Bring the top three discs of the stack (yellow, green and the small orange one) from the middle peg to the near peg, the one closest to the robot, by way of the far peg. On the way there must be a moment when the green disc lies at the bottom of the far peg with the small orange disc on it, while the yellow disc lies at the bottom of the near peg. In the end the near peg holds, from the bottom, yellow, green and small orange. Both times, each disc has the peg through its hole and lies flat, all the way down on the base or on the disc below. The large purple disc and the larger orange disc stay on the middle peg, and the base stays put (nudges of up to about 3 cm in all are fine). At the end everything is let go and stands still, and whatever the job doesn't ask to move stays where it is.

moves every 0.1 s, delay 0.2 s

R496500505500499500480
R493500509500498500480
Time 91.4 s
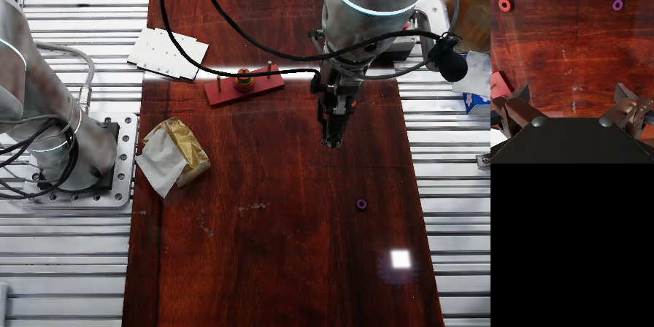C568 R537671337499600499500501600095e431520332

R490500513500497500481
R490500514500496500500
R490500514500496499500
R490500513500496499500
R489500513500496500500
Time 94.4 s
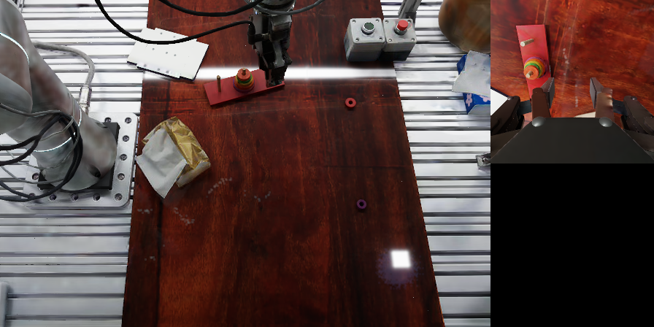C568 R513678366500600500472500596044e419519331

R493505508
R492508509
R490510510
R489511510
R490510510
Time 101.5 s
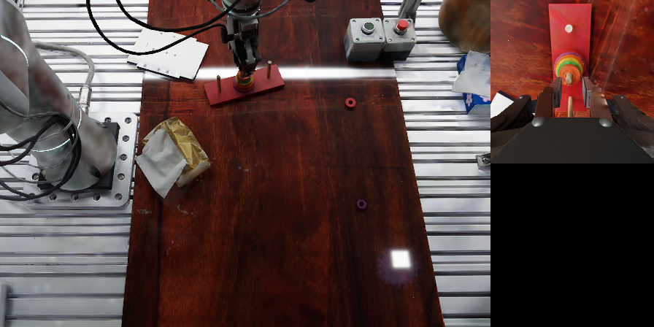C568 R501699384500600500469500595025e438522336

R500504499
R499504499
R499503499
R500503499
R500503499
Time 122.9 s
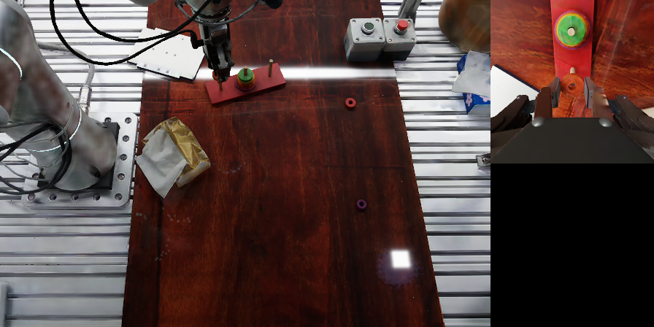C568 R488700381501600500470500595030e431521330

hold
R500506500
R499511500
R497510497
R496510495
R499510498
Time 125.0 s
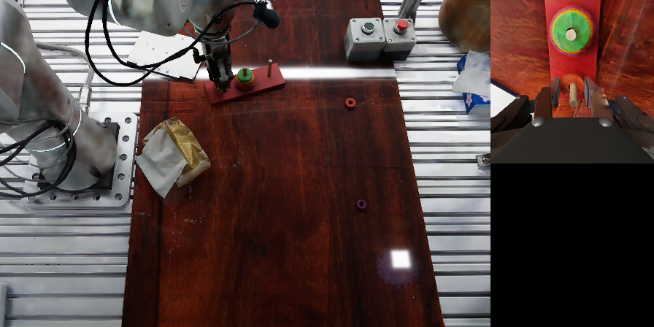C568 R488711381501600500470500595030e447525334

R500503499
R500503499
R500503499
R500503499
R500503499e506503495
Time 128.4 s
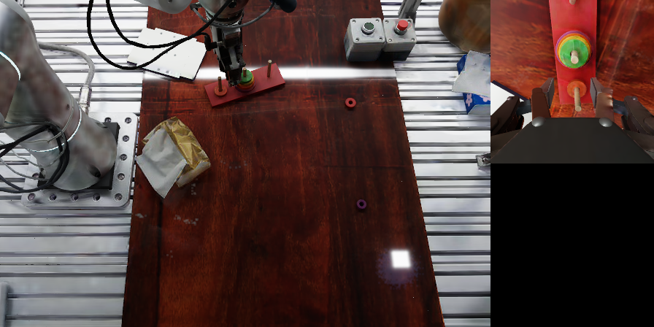C568 R494704383500600500470500595044e443524328

R511500504
R510500504
R509500503
R508500502
R508500502
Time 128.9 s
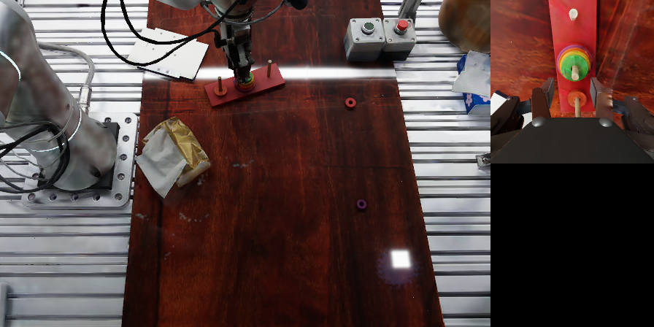C568 R498704385500600500470500595044e446525328

R507500502
R505502502
R504503501
R503504500
R503503500
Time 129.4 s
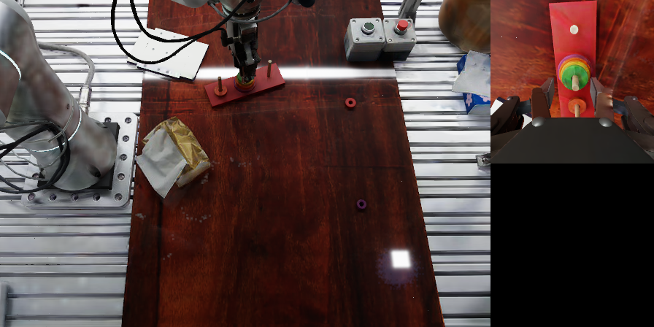C568 R501704386500600500470500595044e449526328

R502503500e506503496
R502503501e506503496
R500503500
R500503500
R500503500
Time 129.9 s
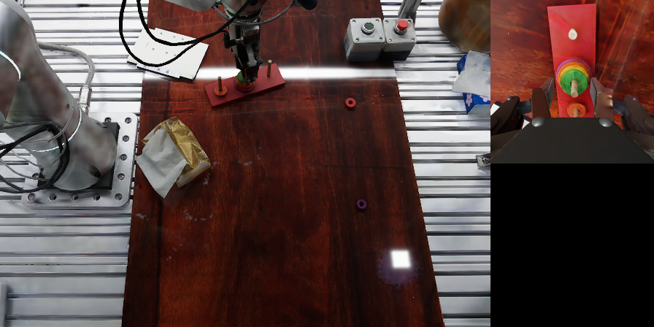C568 R502706386500600500470500595044e451527328

R499504499
R499504499
R499504499
R499503499
R499503499
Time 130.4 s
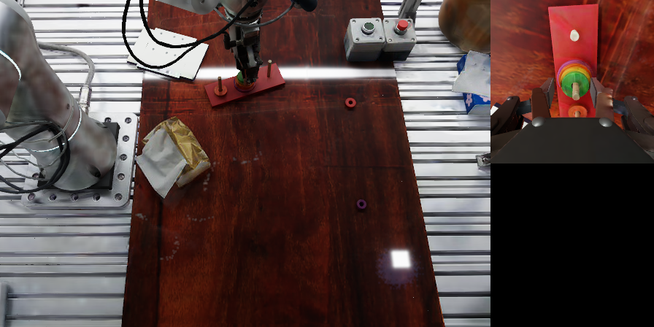C568 R502707386500600500470500595044e453527328

R500503499
R500502499
R500500499
R500500500500500500460
R500500500500500500460
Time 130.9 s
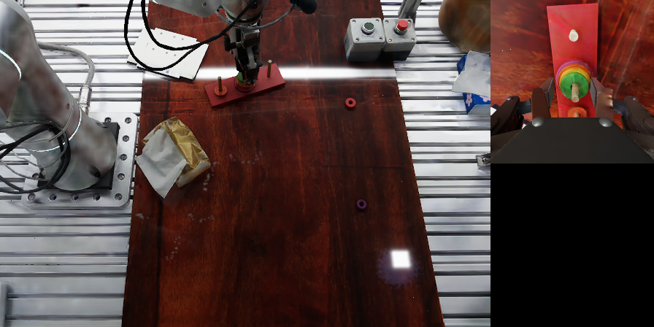C568 R502708386500600500470500595044e454528328

R500500500500499500460
R500500500500499500465
R500500500500500500465
R500500500500500500465
hold
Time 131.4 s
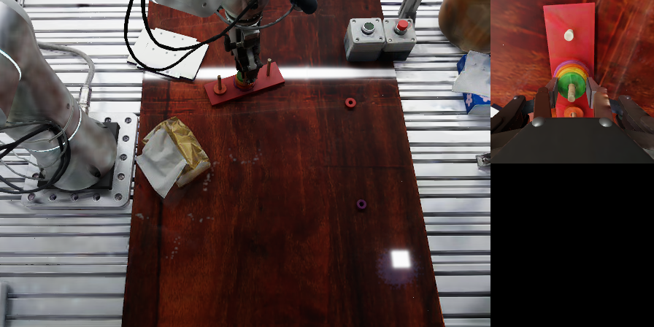C568 R502708386500600500469500595035e453528328

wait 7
R501496501
R503491502
R504488504
R504486505
R502487503
R502487502
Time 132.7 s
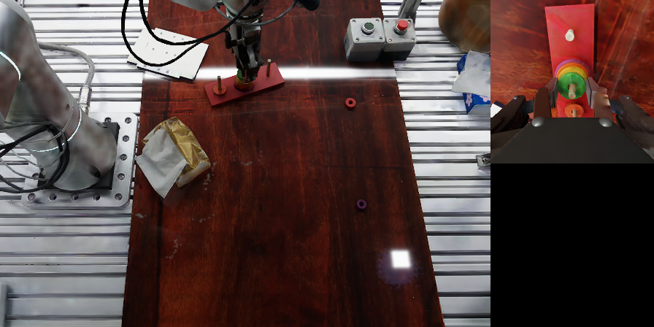C568 R502706386499600499469500595035e451527327

R503487502
R503487502
R503487503
R502487502
R504487503
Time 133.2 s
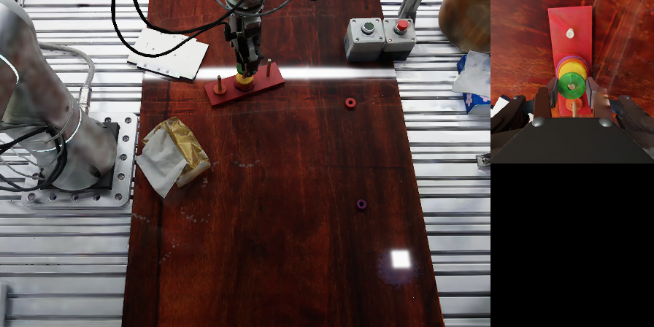C568 R502700386499600500469500595035e446525326

R505487503
R510491505
R515496506
R516499506
R514501505
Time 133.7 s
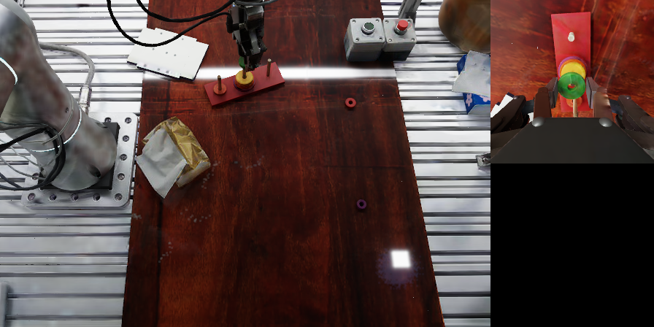C568 R504696387500600500469500595035e443524325

R513501504
R508500502
R507500502
R508501503
R509501503
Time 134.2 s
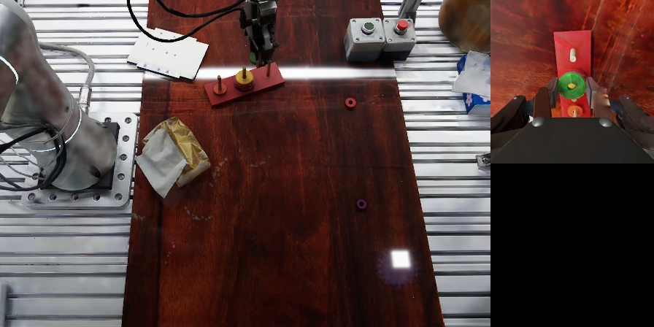C568 R509696389500600500469500595035e447525325

R508501502
R508500502
R507500502
R507500502
R506501501
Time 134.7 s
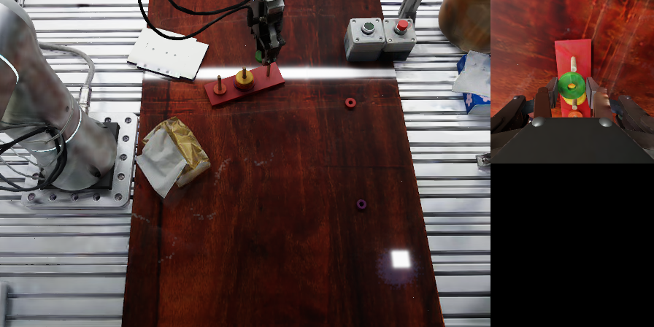C568 R512696390500600500469500595035e450526325

R506501501
R505501501
R504500501
R503500500
R502501500
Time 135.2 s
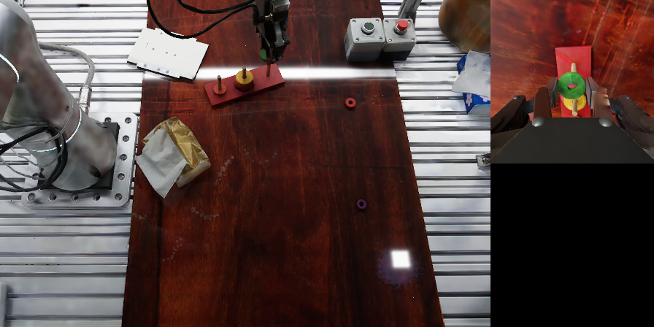C568 R515696391500600500469500595035e452527325

R502503500
R501503500
R501503500
R501503500
R501503500
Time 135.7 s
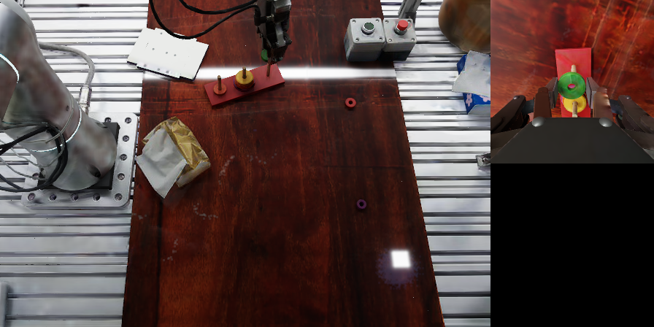C568 R515697391500600500469500595035e453528326

R501504499
R501504499
R500504499
R500503500
R500503500
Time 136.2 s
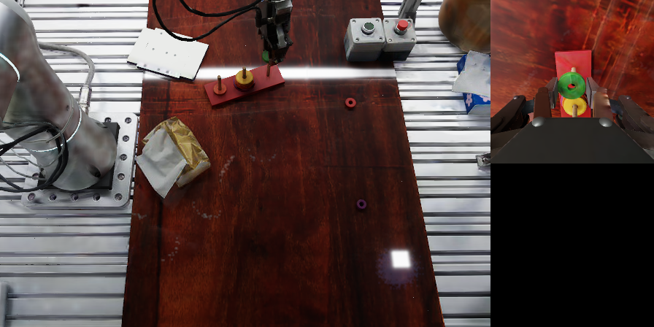C568 R516698391500600500469500595035e454528326

R500502499
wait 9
R500500499
hold
R500500499
R500501499
hold
hold
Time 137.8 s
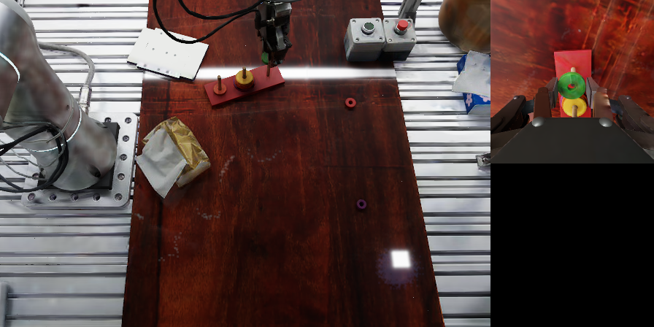C568 R516699391500600500469500595035e455529326

R500501500
hold
R500502500
R500502500
R499502500
R500500500
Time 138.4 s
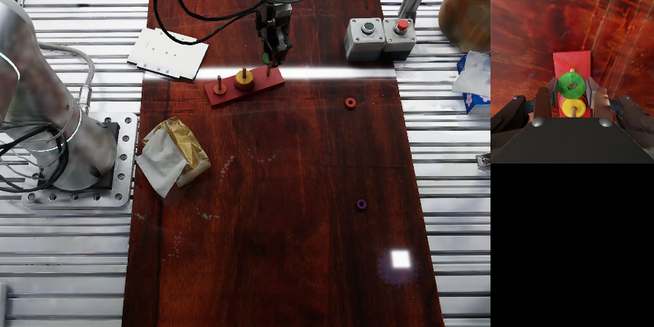C568 R516700391500600500469500595035e455529326

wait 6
R499500499
R498500498
R499501498
R500502499
R500501500
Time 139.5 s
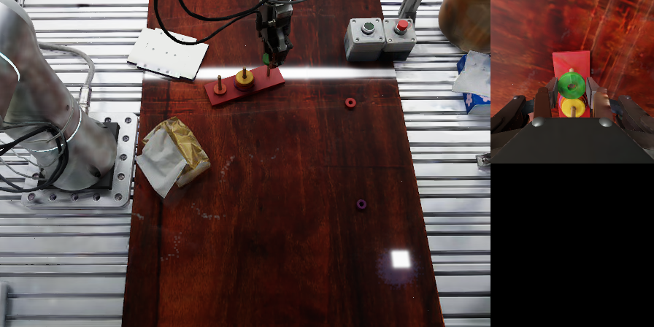C568 R516700391500600500469500595035e455529326

hold
R500500501
R499500502
R498500503
R498500503
R499501502
R498501501
R497501501
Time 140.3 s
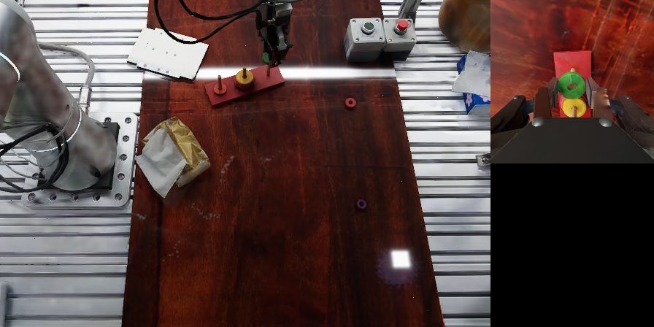C568 R516700391500600500469500595035e455529326

R497500500
R497500499
R498500498
R499500497
R500500497
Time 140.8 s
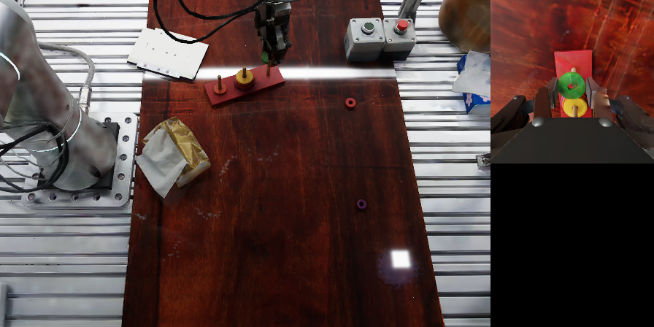C568 R516700392500600500469500595035e455529326

R501500499
R502500500
R502500500
R501502500
R501503500
R501504500
R500500500
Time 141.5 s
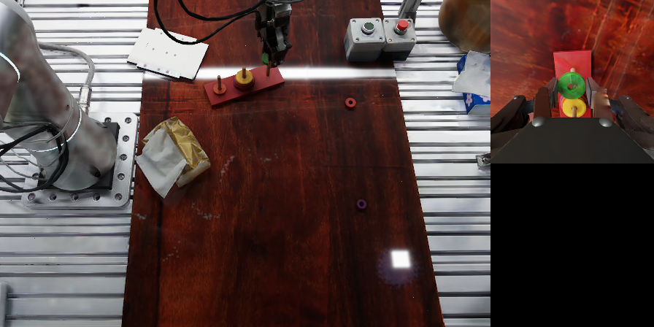C568 R516700391500600500469500595035e455529326

R500500500
hold
hold
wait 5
R500505499
R500510499
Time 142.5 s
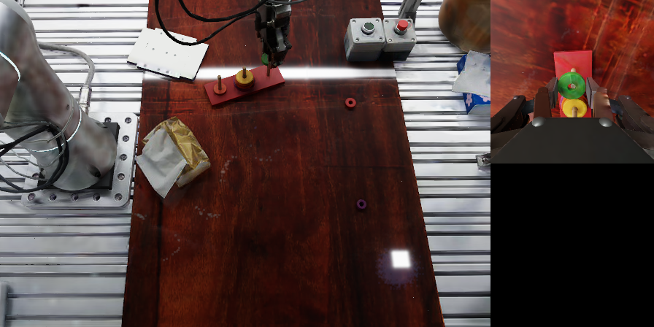C568 R516701391500600500469500595035e456529326

R498510498
R497511497
R498511499
R497511498
R497511497
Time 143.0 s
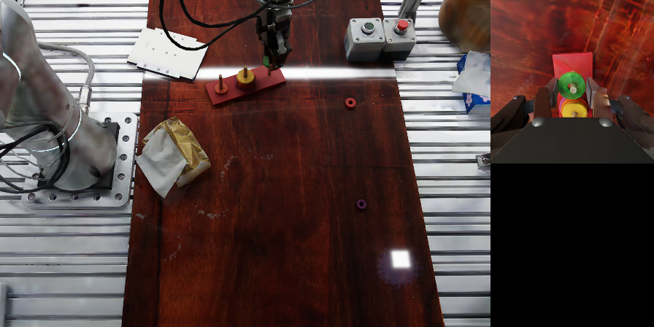C568 R517704392501600500469500595035e459530327

R498510498
R498509498
R498508498
R498508499
R498508499
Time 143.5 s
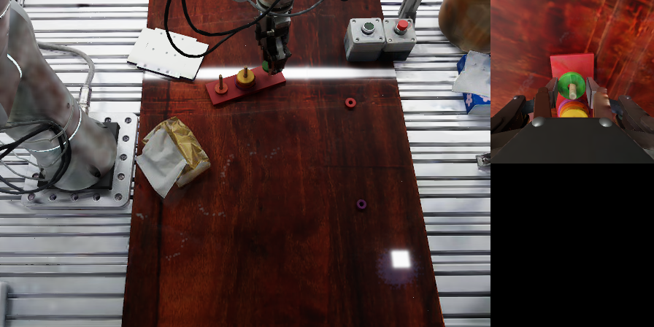C568 R516708392501600500469500595035e462532329

R498507498
R498506498
R498506499
R498505499
R498504499
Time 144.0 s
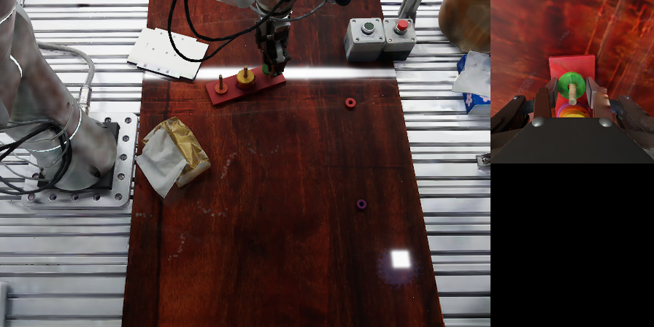C568 R516710392501600500469500595035e464533329

R499504499
R499504499
R498505499
R498505499
R498504499
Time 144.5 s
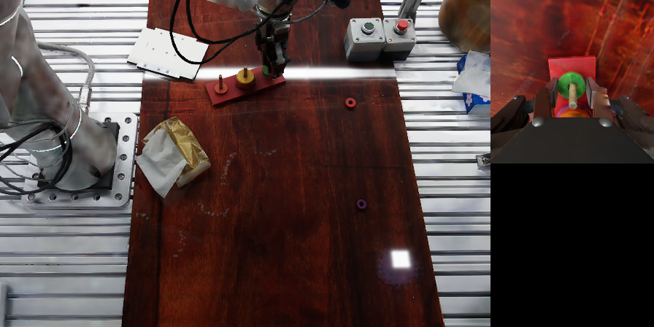C568 R516711392501600500469500595035e465534330

R499504499
R499504500
R499504499
R499504499
R499504499
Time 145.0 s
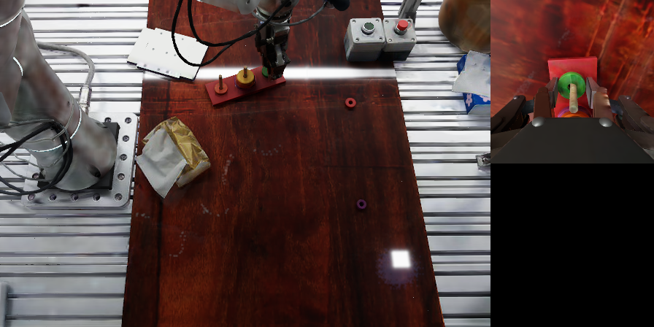C568 R516713392500600500469500595035e466534331

R498504499
R498503499500500500514
R498502499500500500514
R498501499500500501514
R499500499500500501508
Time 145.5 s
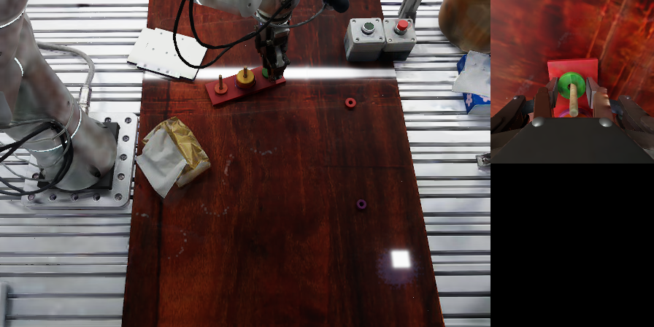C568 R516714392501600500469500595038e467535331

R500500500
hold
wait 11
R500488500
R500475500
R499474503501499498500
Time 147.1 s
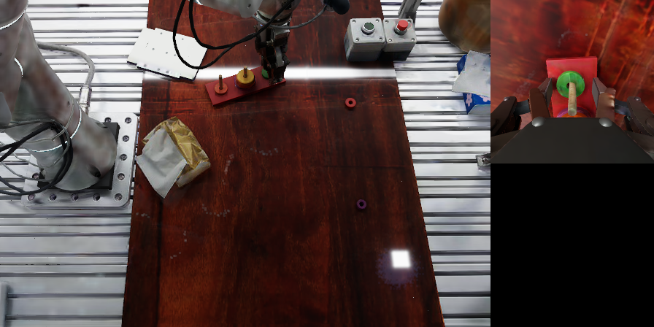C568 R515714391499600500469500595049e467535330

R497480504501498498500
R488492498
R486497495
R485499494
R485499493
